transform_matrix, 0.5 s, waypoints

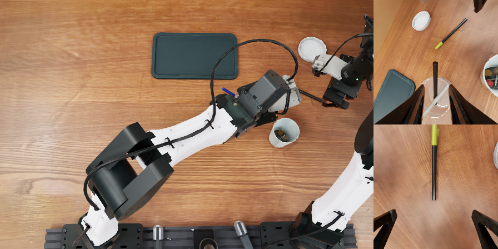R 379 -370 78, 4 9 -100, 88 -48 0, 93. L 338 -172 124, 52 -47 -72, -85 -36 -38, 34. Camera 8 36 881, 32 0 -95, -1 -100 0
right matrix: 0.475 0.879 0.044 0.379 0.874 -0.477 0.089 -0.370 0.099 -0.004 -0.995 0.078; gripper: 0.093
left matrix: 0.080 -0.852 0.518 0.338 -0.807 -0.361 -0.468 -0.172 0.585 -0.381 -0.716 0.124; gripper: 0.034

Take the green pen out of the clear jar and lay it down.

right matrix: 0.475 0.879 0.044 0.379 0.874 -0.477 0.089 -0.370 0.099 -0.003 -0.995 0.078
left matrix: 0.092 -0.849 0.520 0.350 -0.817 -0.362 -0.448 -0.175 0.569 -0.384 -0.727 0.110
